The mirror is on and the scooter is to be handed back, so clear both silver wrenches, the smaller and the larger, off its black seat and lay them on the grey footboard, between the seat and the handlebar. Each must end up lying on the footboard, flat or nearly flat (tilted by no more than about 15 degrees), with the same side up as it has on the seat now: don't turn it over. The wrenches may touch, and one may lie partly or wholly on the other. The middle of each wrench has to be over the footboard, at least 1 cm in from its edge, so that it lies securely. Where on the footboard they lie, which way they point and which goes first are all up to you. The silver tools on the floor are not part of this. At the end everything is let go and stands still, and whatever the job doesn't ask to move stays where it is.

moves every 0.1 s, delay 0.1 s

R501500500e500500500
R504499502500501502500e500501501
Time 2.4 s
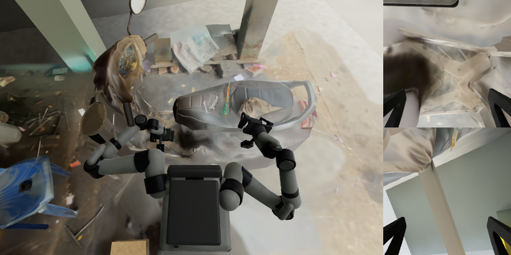C562 R563692365496537593406466510089e597736274 L452773369500600498400500497089e392709310

R506498505500501503500e501501504
R508497507500501504500e502501506
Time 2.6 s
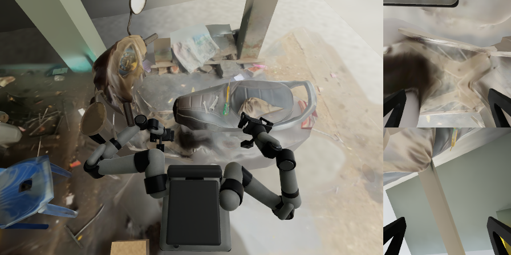C562 R563692366495537593407465509089e597736274 L452773369500600498400500497089e392709310

R511495509500502506500e502502508
R514493511500502507500e502502510
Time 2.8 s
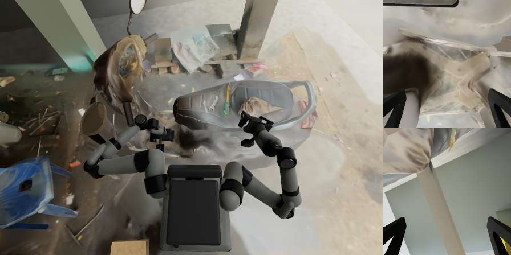C562 R563691367494538592408463509089e598736276 L452773369500600498400500497089e392709310

R516493513501503507500e503502512
R517492515501503508500e502502513
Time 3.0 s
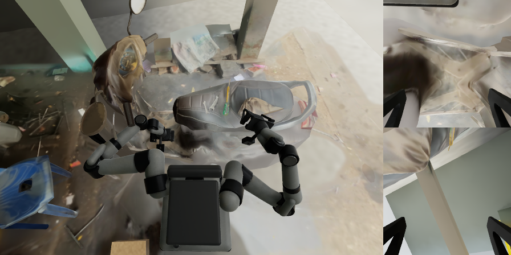C562 R566690370493537592409459510089e598736279 L452773369500600498400500497089e392709310

R517493517500503509500e503502515
R517492519499503510500e504501518
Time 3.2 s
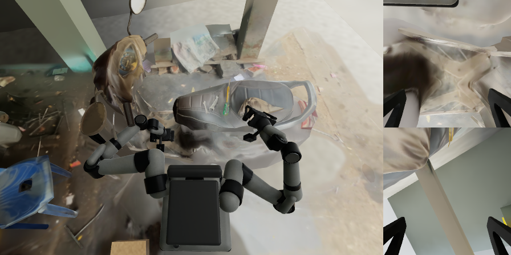C562 R568689373492537592411455510089e599736281 L452773369500600498400500497089e392709310

R516493520499502511500e503500519
R515493522499502511500e503500520
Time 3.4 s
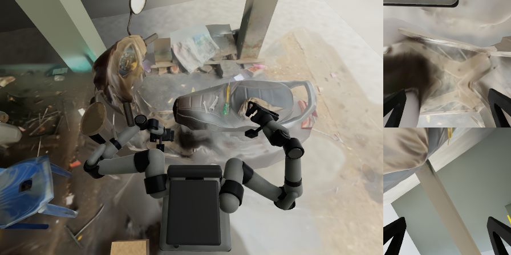C562 R571688378489538592416448512089e600736285 L452773369500600498400500497089e392709310

R514494524498502511500e503499522
R511495526497501510500e503497524
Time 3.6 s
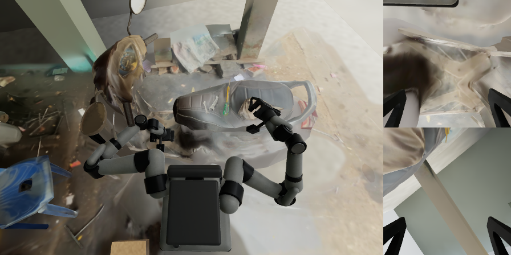C562 R572687382487539591419443513089e600736289 L452773369500600498400500497089e392709310

R508495528497501510500e503496525
R505496529496500510500e502495526
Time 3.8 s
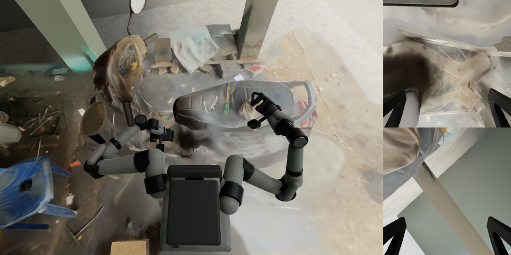C562 R574687389484541590424437515089e601735295 L452773369500600498400500497089e392709310

R501497529495499509500e501493527
R497498530494499508500e500492527
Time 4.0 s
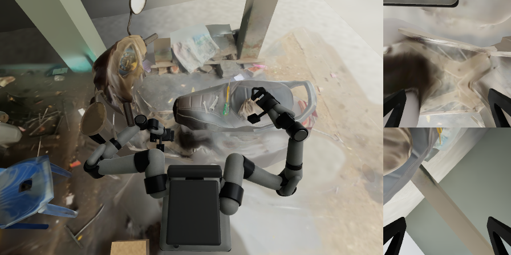C562 R574687393481543588427434516089e602734299 L452773369500600498400500497089e392709310

R491499530494499507500e500490527
R487500530493499506500e499488527
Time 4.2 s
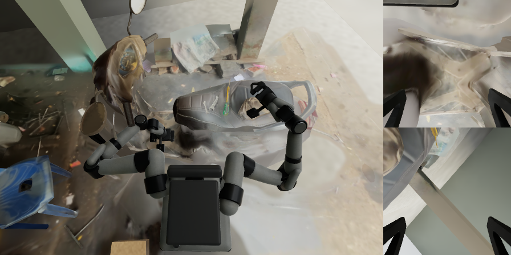C562 R572687399477546586430431518089e602732305 L452773369500600498400500497089e392709310

R482502529492498505500e498486527
R478503528492497503500e497485527
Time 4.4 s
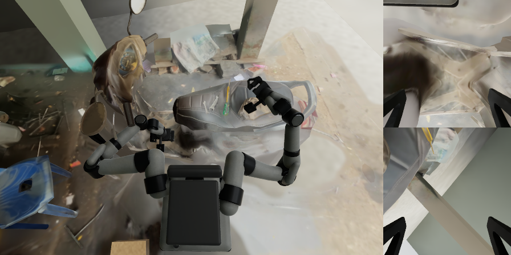C562 R567689407473551581433429522089e601728311 L452773369500600498400500497089e392709310

R474503526492497502500e496483526
R471504523491498500500e495481525
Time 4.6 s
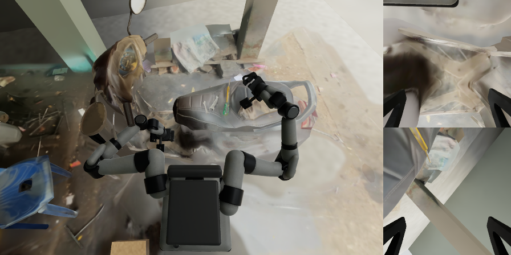C562 R561690413469556577433430525089e601725316 L452773369500600498400500497089e392709310

R468506520491497498500e494480524
R466507517491497497500e493479522
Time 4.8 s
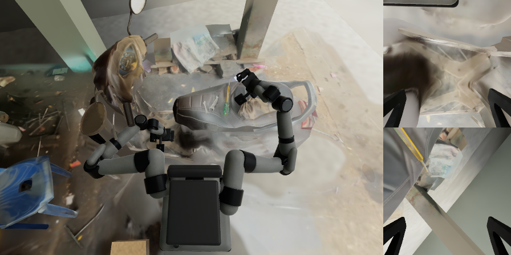C562 R554692417468562572431433528089e600721321 L452773369500600498400500497089e392709310

R466510514491498495500e492478520
R465511510492498493500e491477519
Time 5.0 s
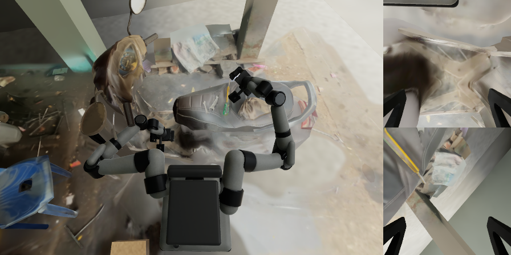C562 R547695419469568566429437531089e598716325 L452773369500600498400500497089e392709310

R466512507492498492500e491477517
R468514505492498491500e490476515
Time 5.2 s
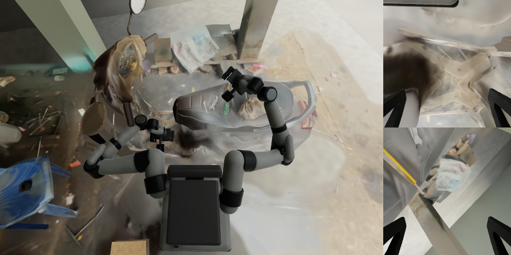C562 R541698420471572563425442532089e597713328 L452773369500600498400500497089e392709310

R471516502492499490500e490476513
R474517500493499489500e490477511
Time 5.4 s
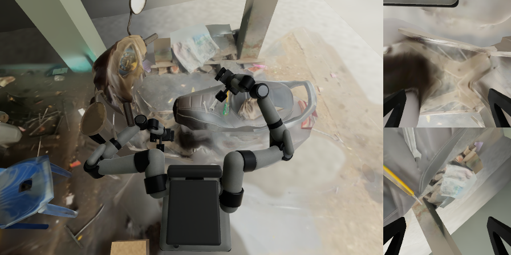C562 R534702421475578557421449535089e595708331 L452773369500600498400500497089e392709310

R478517498494500488500e490477509
R482518496495500488500e490478507
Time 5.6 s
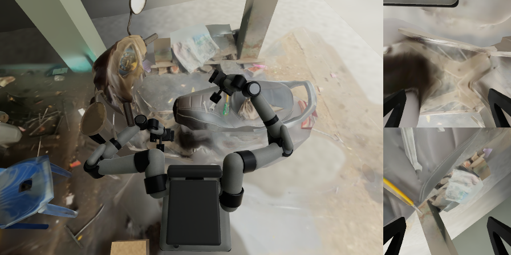C562 R529706420481583553417458536089e593703333 L452773369500600498400500497089e392709310

R485518495496500488500e490479506
R490518495496501487500e490479505
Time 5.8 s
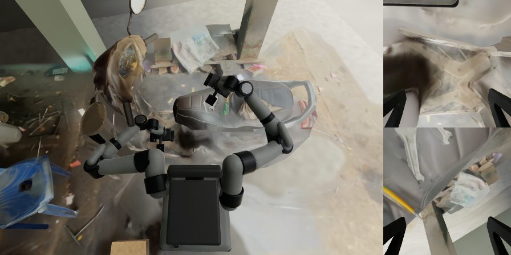C562 R524712419490587549413469537089e591698334 L452773369500600498400500497089e392709310

R493518495496502487500e490480504
R496515495497502488500e491482503
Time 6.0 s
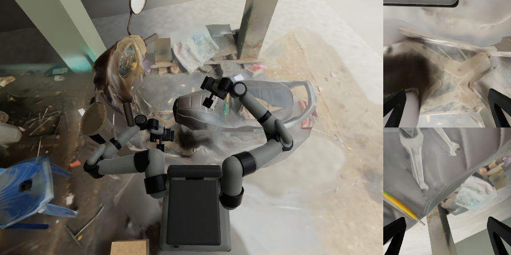C562 R523716417498589546410479539089e589694335 L452773369500600498400500497089e392709310

R499514495498502488500e492484502
R501513495499502489500e493486501
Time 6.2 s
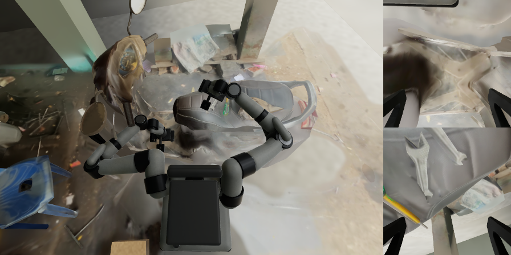C562 R522719416506590544409487540089e587691335 L452773369500600498400500497089e392709310

R502512495499502490500e493487500
R504510497499502491500e494489500
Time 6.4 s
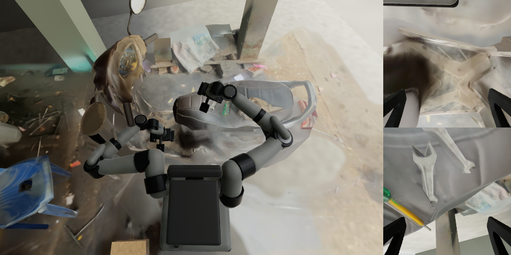C562 R523722414513589543409494541089e586688335 L452773369500600498400500497089e392709310

R504508498499502492500e495491500
R504506498500502494500e496493500
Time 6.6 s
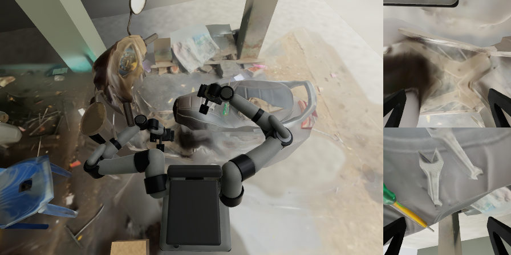C562 R523724414518589542409499541089e585686335 L452773369500600498400500497089e392709310

R503505499500501496500e497495500
R503503500e498498500
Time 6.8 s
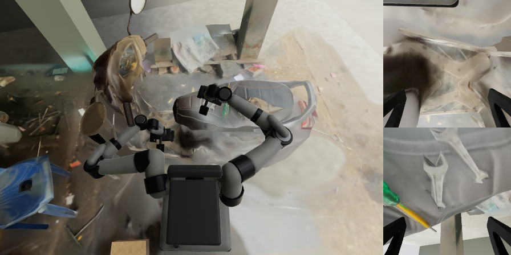C562 R524725413520588542409501542089e585685335 L452773369500600498400500497089e392709310

R502502501e499500501
R501502501
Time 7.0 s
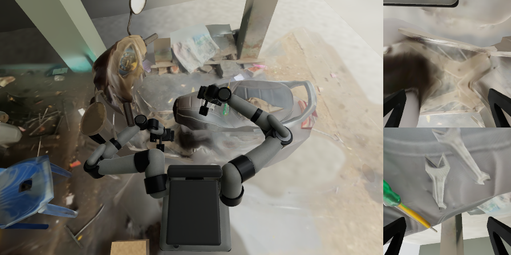C562 R524725413521588542409502542089e584685334 L452773369500600498400500497089e392709310

R501502501
R501502501
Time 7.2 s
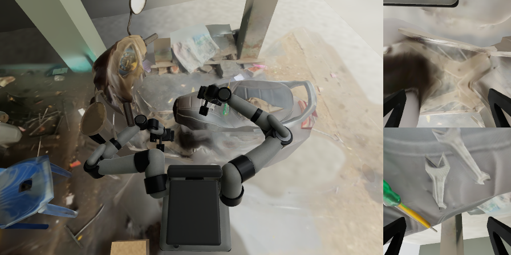C562 R524725413521588542409502542089e584685334 L452773369500600498400500497089e392709310

R501502501
hold
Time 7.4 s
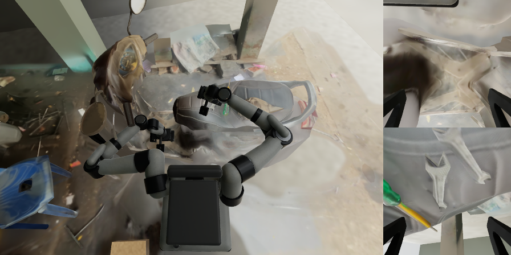C562 R524725413522588542409502542089e584685334 L452773369500600498400500497089e392709310

hold
hold
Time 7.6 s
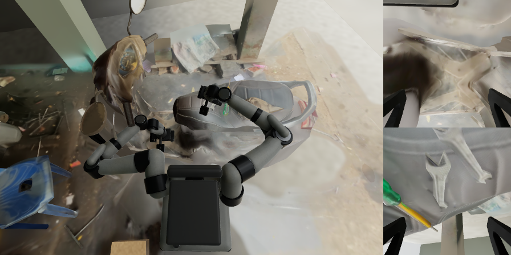C562 R524725413522588542409502542089e584685335 L452773369500600498400500497089e392709310

hold
R502505499500501500460
R504509498500501499460
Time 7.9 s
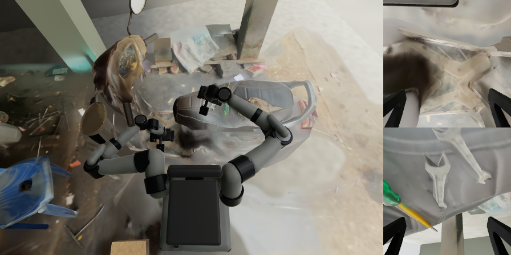C562 R524725414522588542410502543083e584685335 L452773369500600498400500497089e392709310

R505514497500500500471e500490493
R504517497500500500492e499488492
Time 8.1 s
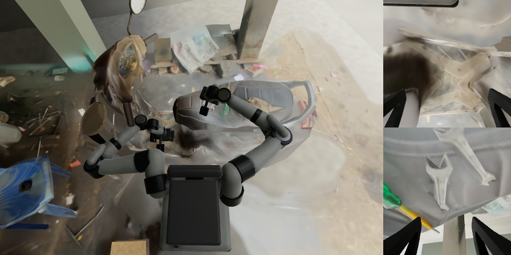C562 R524730413522588541410503543045e584684334 L452773369500600498400500497089e392709310

R505513499
R504508502
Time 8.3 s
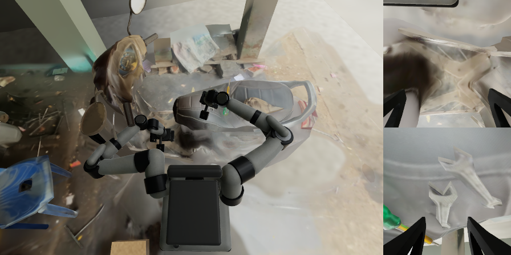C562 R525733412523588541409504542046e584683333 L452773369500600498400500497089e392709310

R502509500
R501511499e497492497
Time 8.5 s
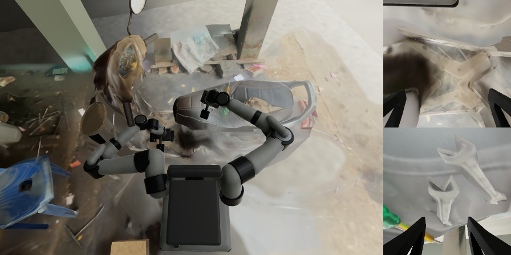C562 R527734413524588542410503544046e584683333 L452773369500600498400500497089e392709310

R500510500e496490497
R500504501
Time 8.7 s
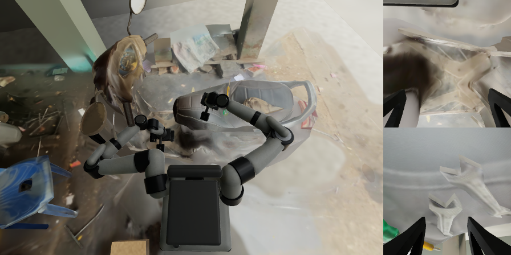C562 R526737412524588541410504543046e584682332 L452773369500600498400500497089e392709310

R499504501
R499507499
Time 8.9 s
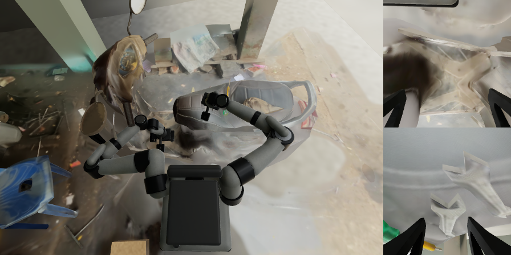C562 R527738412524588542410504544046e584681332 L452773369500600498400500497089e392709310

R499508500
R499509500e497495500
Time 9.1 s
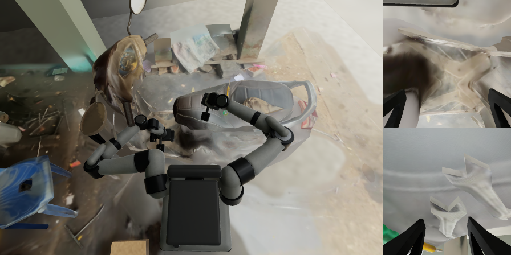C562 R527738413524587543410503544046e584680332 L452773369500600498400500497089e392709310

R499509498499500501460e497495499
R499508498498500501460
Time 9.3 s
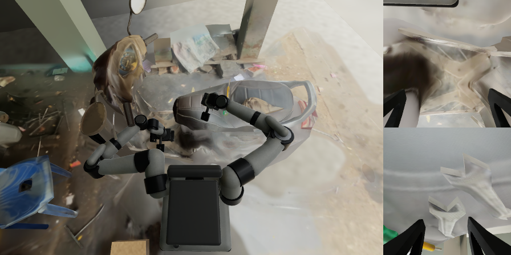C562 R527738413524587544410503544040e583680332 L452773369500600498400500497089e392709310

R498508496497500502467
R498507496497500502475
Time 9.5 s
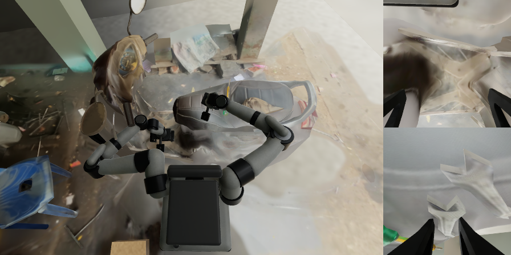C562 R527738413525587544410503544026e583679331 L452773369500600498400500497089e392709310

R498507496498500501475
R498507496498499501475
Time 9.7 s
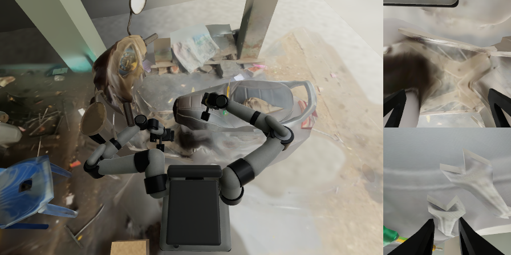C562 R527738413524587543411503545026e583679331 L452773369500600498400500497089e392709310

R498508496
R498507496
R499507497
R499507497
R499507497
R498507497
R498507497
R498507497
R498507496
R498507496
R499507497
R499507497
R499507497
R491501496498496501490 L490512501
R484495494498493501490 L480525501
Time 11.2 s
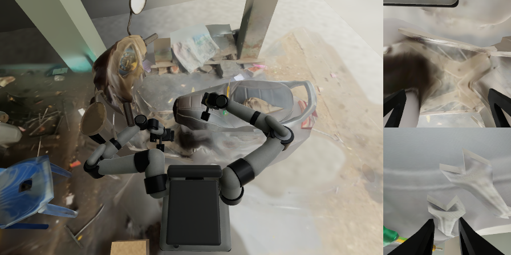C562 R527738413524587543410503544026e583679332 L452774369501600499400501498089e392709310

R471489492498488502490 L466541500
R462483492499485502490 L461548498
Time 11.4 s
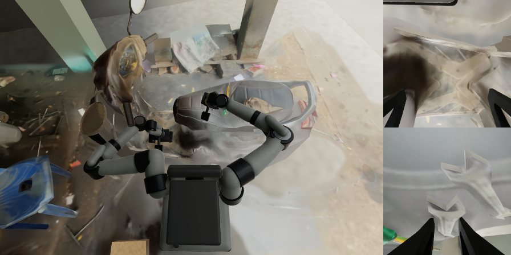C562 R526738413522588543409504541026e582679332 L447779370501600499400501497089e392710309

R451480490500481502490 L458552494
R446475491502479502490e483489509 L460553491
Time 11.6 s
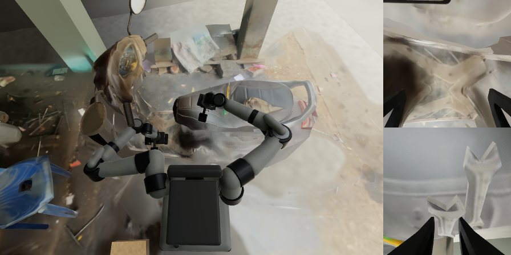C562 R515735410515589544404503527026e580678334 L437791370501600500400501497089e391713307

R439480488502477502490e478492513 L460554486
R435484487502477502490 L462554482e499513490
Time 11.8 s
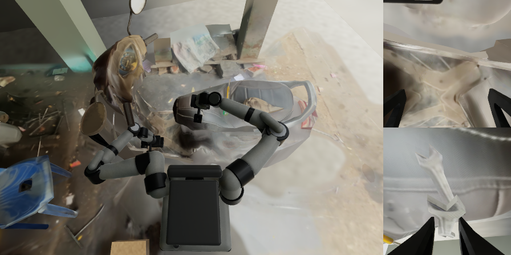C562 R506732408509588546401502515026e577678336 L431799369500600500400500497089e391716305

R435497486501479502490 L466552473e498503491
R436505486501481502490 L468549466
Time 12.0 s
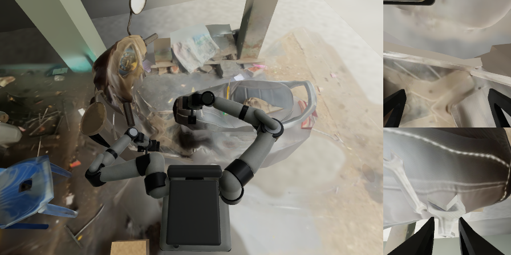C562 R490730405499588547400500497026e571678341 L422812364501600500400501497089e391718303

R438517484500484501490 L478540458
R440524484500486501490 L485530455
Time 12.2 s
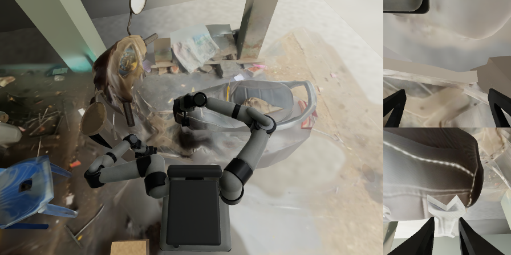C562 R478733402493588547401499485026e565681345 L417821357501600499400501495089e390714302

R445534484499489502490 L496517459
R449539486499491502490 L499510466
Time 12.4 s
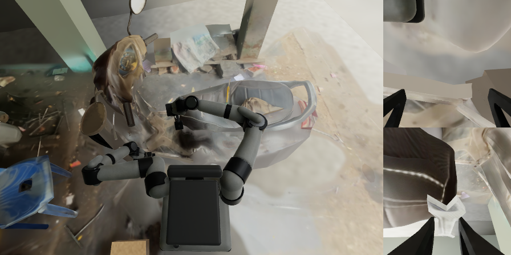C562 R467740399488588546403499477026e558685350 L416825348501600499400501496089e390709304

R456545489500493502490 L501503483
R459548490500494502490 L499500495
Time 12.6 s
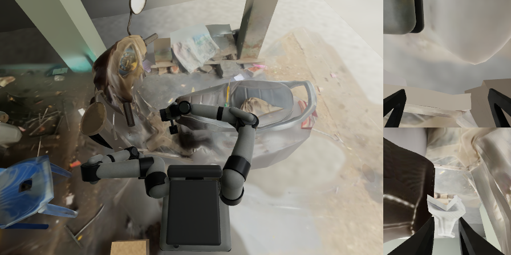C562 R459749397486588545404498473026e552691353 L417826344500600498400500496089e391706305

R466553492499495502490
R470554495500496502490
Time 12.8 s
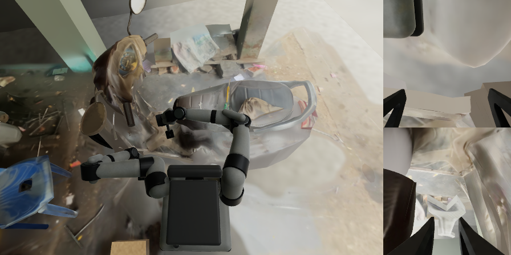C562 R454758396484588544405498470026e548695354 L416826344500600497400500496089e391705305

R477557496500497502490
R482559497499497502490
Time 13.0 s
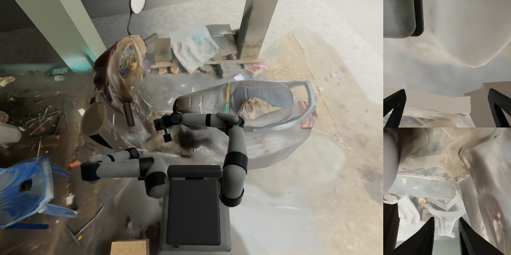C562 R448773396482588544405497467026e542704356 L416826344500600498400500496089e391705305

R487560498
R491560499
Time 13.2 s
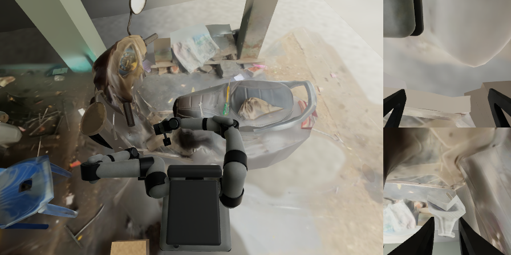C562 R446786396481588543406497466026e538711356 L416826344500600498400500496089e391705305

R494560497
R496560496
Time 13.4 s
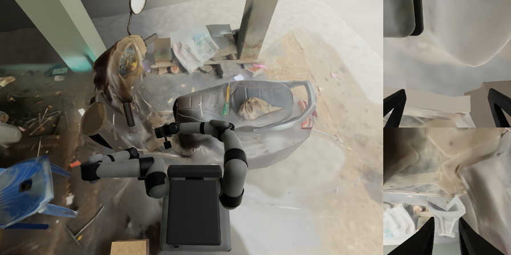C562 R446799395481588543406497466026e535718354 L416826344500600498400500496089e391705305

R500560496
R502560495
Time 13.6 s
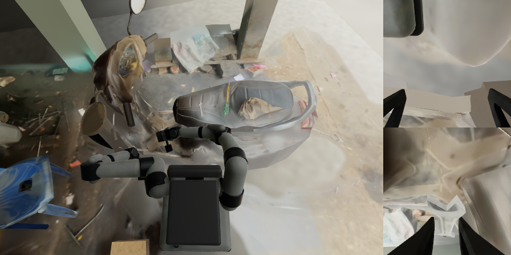C562 R446809395481588543406497466026e532723353 L416826344500600498400500496089e391705305

R504557495
R504554495
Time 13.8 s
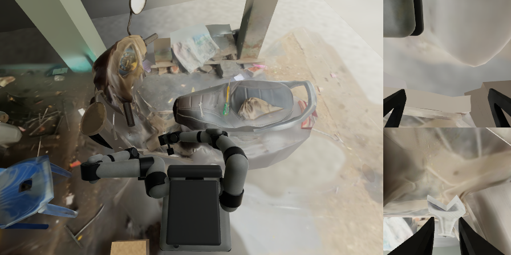C562 R448825395481588543406497466026e529731350 L416826344500600498400500496089e391705305

R502546496
R500539496 Le499504495
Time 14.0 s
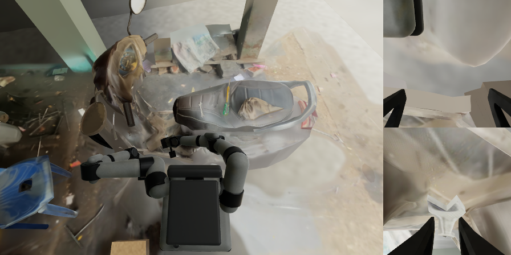C562 R450833394482588543406497466026e526735348 L416826344500600498400500496089e391705305

R498529496 Le499504495
R498523497 L501500502
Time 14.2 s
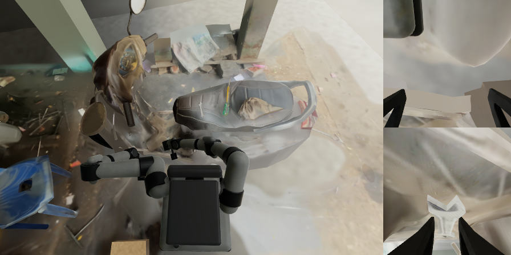C562 R452843394482589543406497466026e521740344 L417826343501600498400501497089e391705304

R498515499 L498500502
R497508500 L498501498
